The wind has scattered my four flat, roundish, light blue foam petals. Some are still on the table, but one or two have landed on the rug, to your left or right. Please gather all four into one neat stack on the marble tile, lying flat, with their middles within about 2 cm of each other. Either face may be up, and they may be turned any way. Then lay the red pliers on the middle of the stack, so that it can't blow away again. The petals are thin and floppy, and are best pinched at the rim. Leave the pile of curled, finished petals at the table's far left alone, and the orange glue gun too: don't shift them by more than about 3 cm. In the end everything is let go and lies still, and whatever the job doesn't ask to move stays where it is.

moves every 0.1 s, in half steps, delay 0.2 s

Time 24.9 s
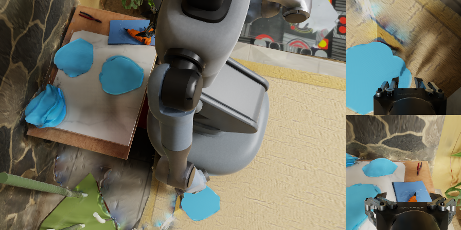C573 R460808443420558513517501599104e604732416 L525921281497600501455498589039e505757279

L501504503
L499502504
L499502504
L499502504
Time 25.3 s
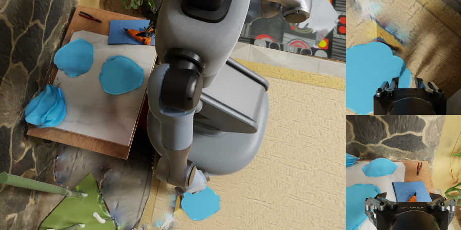C573 R460808443420558513517501599104e604732416 L525922281497600501455498589039e506757280

L499502504
L501502503
L499504502
hold
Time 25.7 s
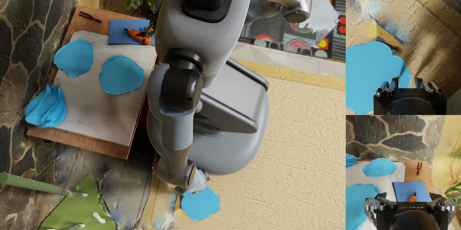C573 R460808443420558513517501599104e604732416 L526922282497600501455498589039e506758280

L500500500
hold
L500498500
hold
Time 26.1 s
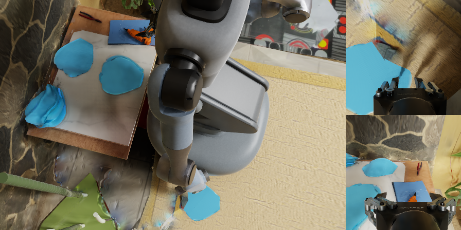C573 R460808443420558513517501599104e604732416 L526922282497600501455498589040e506758281

hold
hold
hold
L499500497500500500460
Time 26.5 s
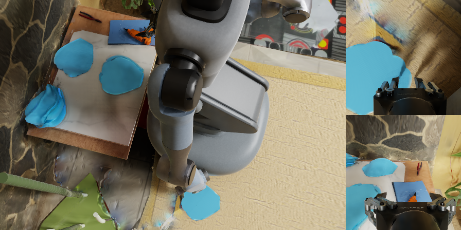C573 R460808443420558513517501599104e604732416 L526922282497600501455498589040e506758280

L499500497500500500460
L500500500500500500471
L500500500500500500491
hold
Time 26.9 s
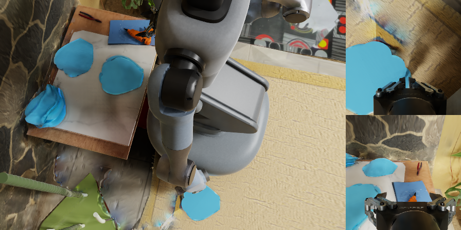C573 R460808443420558513517501599104e604732416 L525922282497600501455498589005e506758280

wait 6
L498494499500500500540
L498488496500500500540
L498490496500500500533
L497494498500492500513
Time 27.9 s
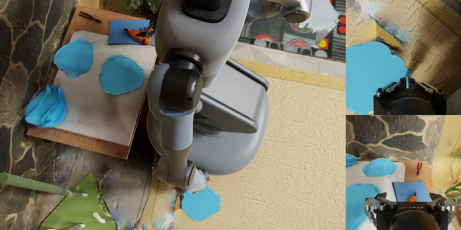C573 R460808443420558513517501599104e604732416 L525921281497600501455498589017e505757279

L493496496498486499500
L493496493498488499500
L493498493499486497500
L494500494499480497500
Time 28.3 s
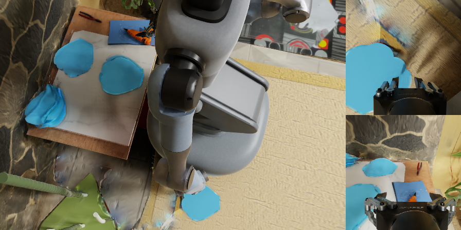C573 R460808443420558513517501599104e604732416 L523920280497600500450499586039e504756277

L491500492498480499500
L492500490498480499500
L492500487498480499500
L492500487498482499500
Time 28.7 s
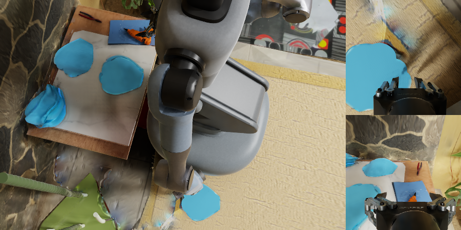C573 R460808443420558513517501599104e604732416 L522920279499600499438500579039e504755276

L493500486498480499500
L493500486498478499500
L493500486498480499500
L490500486497480498500
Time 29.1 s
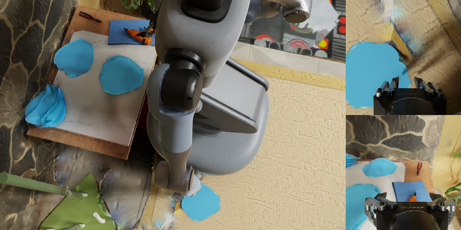C573 R460808443420558513517501599104e604732416 L520920277499600499429501571039e505755275

L490500486497480498500e518496495
L490500489498482499500e522496495
L498502492500486500500
L503506499
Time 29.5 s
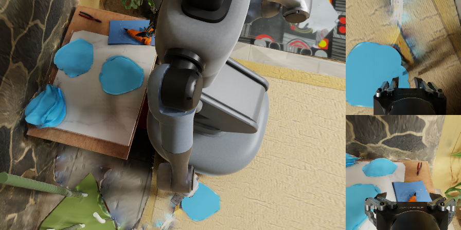C573 R460808443420558513517501599104e604732416 L517920275501600497421503561039e506754275

L502508501
L499508502
L497506501
L499504502
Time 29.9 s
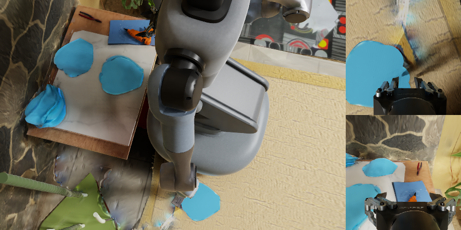C573 R460808443420558513517501599104e604732416 L518921274501600497418503558039e508755276

hold
L499502504
L499502504
L499504504
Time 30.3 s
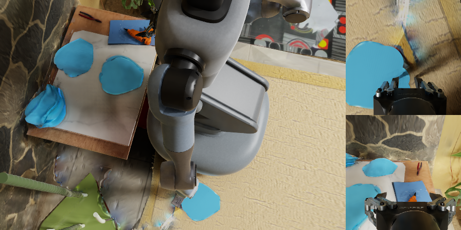C573 R460808443420558513517501599104e604732416 L518921273501600497418503557039e508756277

hold
hold
hold
hold
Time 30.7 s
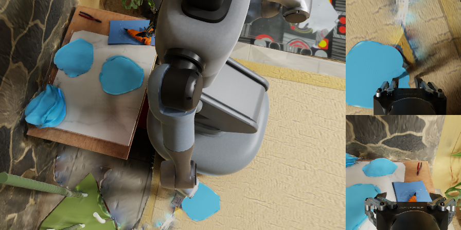C573 R460808443420558513517501599104e604732416 L517922274501600497418502557039e508756278

hold
L500498500
L500496500
hold
L504498498
L504498498
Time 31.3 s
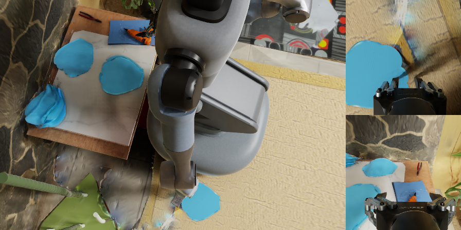C573 R460808443420558513517501599104e604732416 L517922274501600498418502558039e508756277

L502498497
hold
hold
hold
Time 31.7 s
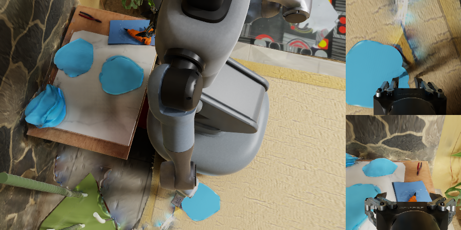C573 R460808443420558513517501599104e604732416 L517921274501600498418502558039e508756277

hold
L502502497500500500461
L505504496500500500461
L506502499500500500472
L502500504500500500491
L501500503500500500491
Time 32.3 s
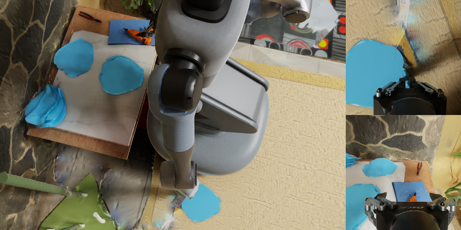C573 R460808443420558513517501599104e604732416 L518922273501600497418503558009e508756277

L501500503500500500491
hold
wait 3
L497478501
L494454501
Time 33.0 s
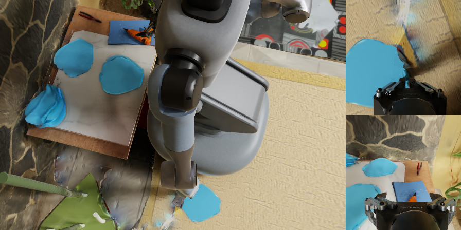C573 R460808443420558513517501599104e604732416 L518922274501600497418503558009e508755276

L492416502503500502492
L493394514505500503492
L495382518506500502492e505398401
L494382524506498502492e506400418
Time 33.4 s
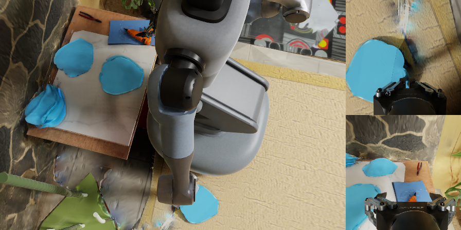C573 R460808443420558513517501599104e604732416 L516907270499600496419502558009e506742261

L486382522505498503492
L484382521
L481384526507502500492
L477386528507504500492e472406458
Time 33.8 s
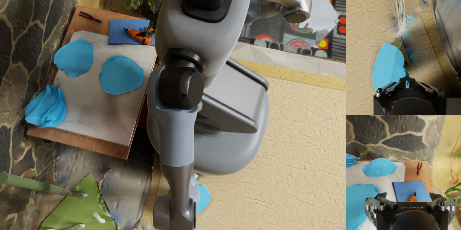C573 R460808443420558513517501599104e604732416 L514886272498600497418500558009e504725246

L471388529510508499492e465406465
L470390535513508499492
L464392536511510498492
L463392542511512498492
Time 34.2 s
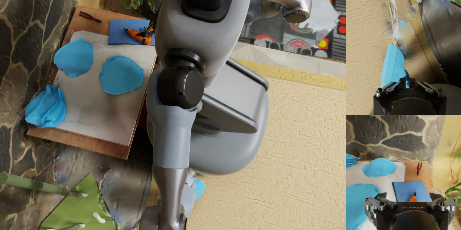C573 R460808443420558513517501599104e604732416 L509864276498600502421497561009e496705238

L460394546513512499492
L462394547513512499492
L466398552514512497492
L467400557517512497492
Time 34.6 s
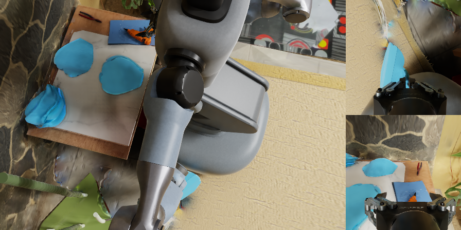C573 R460808443420558513517501599104e604732416 L500840284500599511426493567009e479684238

L468402563519512496492
L468402567521512497492
L469408573521512497492
L474414576521514497492
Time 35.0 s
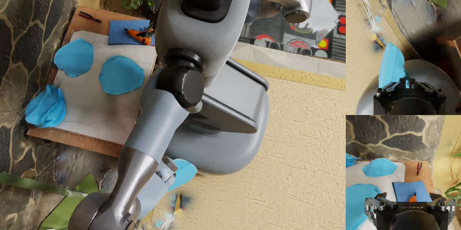C573 R460808443420558513517501599104e604732416 L494822294504598521431487571009e467668243

L470426583523514498492
L465436587523512498492
L464454581515510495492
L467470572509508494492
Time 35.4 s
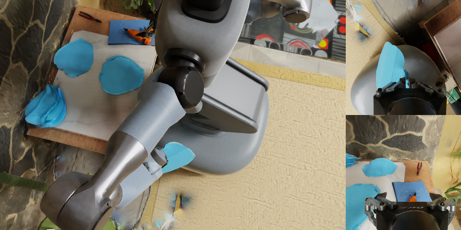C573 R460808443420558513517501599104e604732416 L490805309509593535437478575009e459654250

L467478572508506495492e533512476
L467486572506506494492e542538461
L463492579508506495492
L460494579508506495492
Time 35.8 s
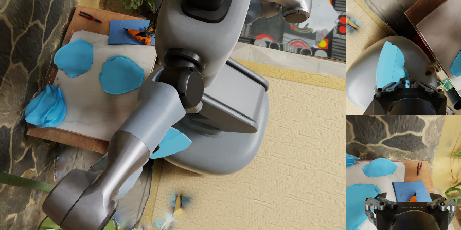C573 R460808443420558513517501599104e604732416 L485799324518590540440478577009e464656248

L468496553507502497492e571586453
L463498560508502498492e545590472
L464504562506506502492
L472502546505506503492
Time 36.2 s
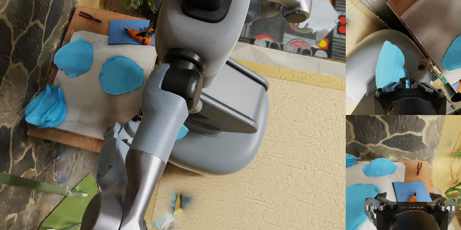C573 R460808443420558513517501599104e604732416 L481799334522588542442478578009e475669240

L485500516
L493500500
L494500501
L494500501
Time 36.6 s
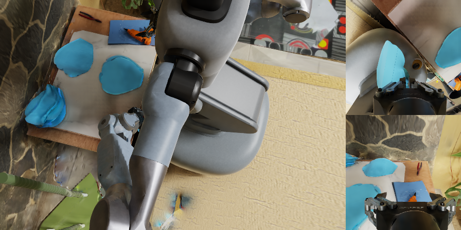C573 R460808443420558513517501599104e604732416 L477799341523587543444475579008e476680238

hold
hold
hold
hold
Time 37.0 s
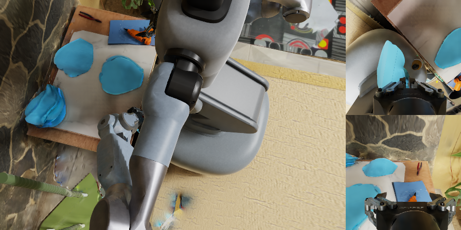C573 R460808443420558513517501599104e604732416 L477799341522587543444475579008e476680238

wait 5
L491502518
L480504537499498502492
L467504557499496504492
L464504562
L460504565502498504492
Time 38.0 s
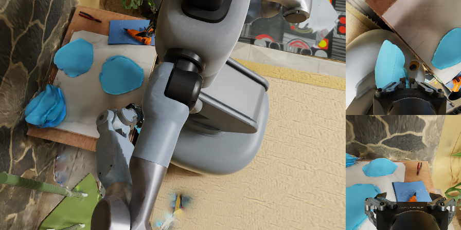C573 R460808443420558513517501599104e604732416 L474800347521588542444475579008e475690239

L457506565501496506492
L458508564498496506492e500608533
L458506564499498504492e504610541
L460508565499496504492
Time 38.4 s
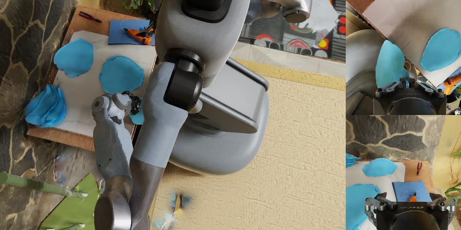C573 R460808443420558513517501599104e604732416 L467801359519589542444474578008e473706243

L457514562497496508492
L461514560499496509492
L462516559498496511492e497580560
L462518559495498511492e495578566
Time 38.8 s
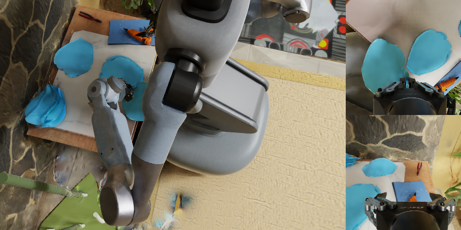C573 R460808443420558513517501599104e604732416 L459803371514590542443473578008e472725253

L466516564496498509492
L462520559495498511492
L462522559497496512492
L463522557495496511492
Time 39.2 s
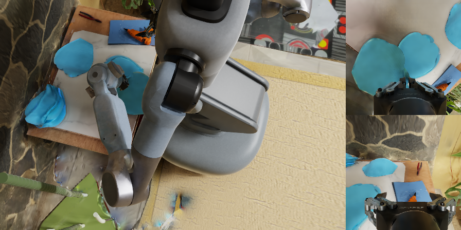C573 R460808443420558513517501599104e604732416 L452807383506592539444471578008e469739266

L464524555495498511492
L460524557495498511492e461518560
L463526552495498511492e459512559
L461528553493498510492
